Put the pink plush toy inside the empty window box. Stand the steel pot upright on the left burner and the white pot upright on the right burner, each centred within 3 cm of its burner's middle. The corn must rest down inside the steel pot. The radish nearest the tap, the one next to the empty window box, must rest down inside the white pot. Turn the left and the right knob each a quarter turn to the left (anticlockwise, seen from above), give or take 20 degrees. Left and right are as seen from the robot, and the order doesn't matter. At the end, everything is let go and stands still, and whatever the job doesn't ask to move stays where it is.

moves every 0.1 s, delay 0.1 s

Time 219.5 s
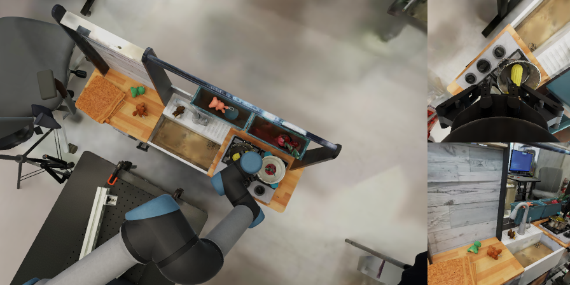C583 R532841263503600498465503594036

R501474496
R501474494
R501473493
R501473493
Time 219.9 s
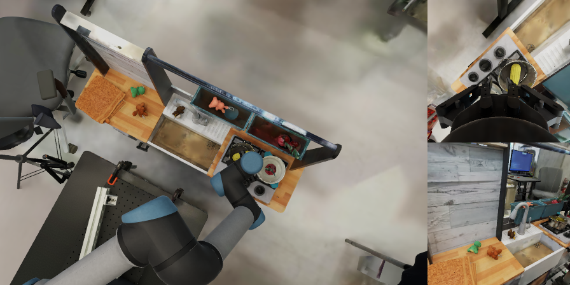C583 R532836262503600498465503594036

R501473493
R501472493
R501474493
R501479494
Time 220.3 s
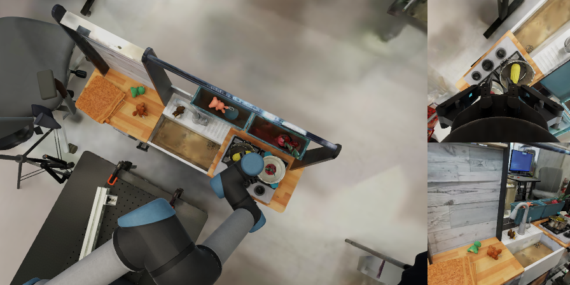C583 R532830261503600498465503594036

R501485496
R501490497
R501493498
R502495498
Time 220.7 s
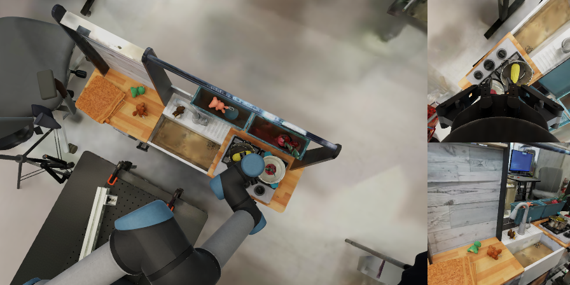C583 R532827260503600498465503594036

R502496498
R502497499
R501498499
R501498499
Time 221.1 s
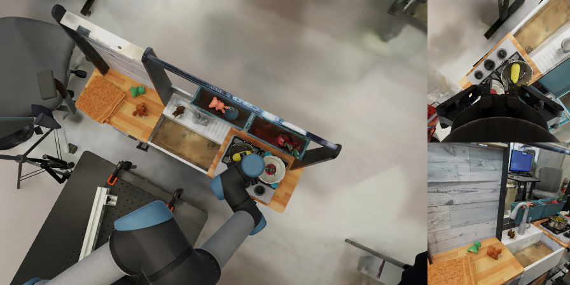C583 R532826260503600498465503594036

R501498499
R501498499
R501498500
R501498500
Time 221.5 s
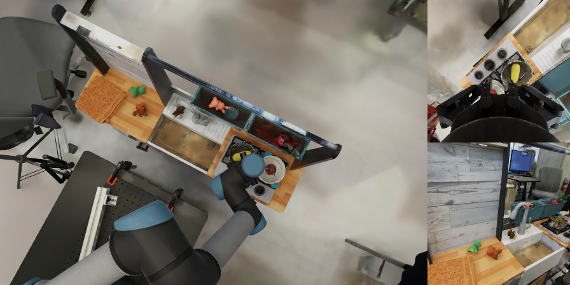C583 R532826260503600498465503594036

hold
hold
hold
hold
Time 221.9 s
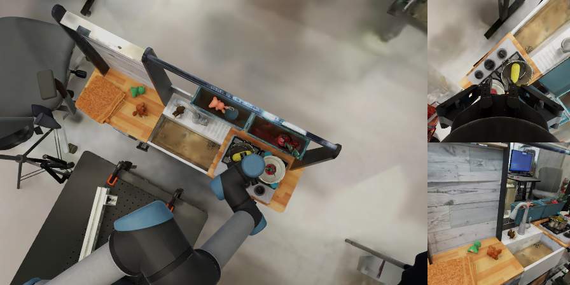C583 R532826260503600498465503594036

hold
hold
hold
hold
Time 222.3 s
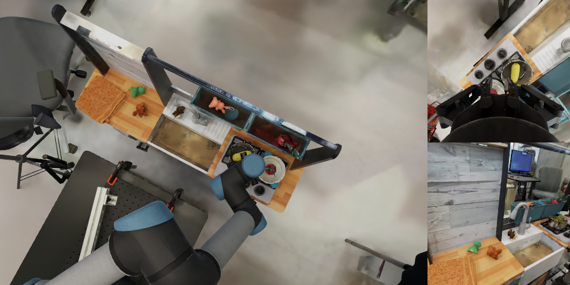C583 R532825260503600498465503594036

done
